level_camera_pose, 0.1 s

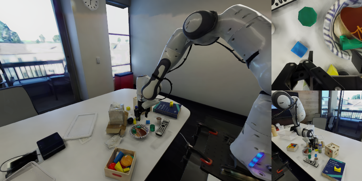R 44 522 727, 2 100 -2, -81 0 -58, 69. Camera 617, -1 36 93, 100 2 0
R511631432502600498419500442069

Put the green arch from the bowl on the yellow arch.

R500634421500600500430500429076
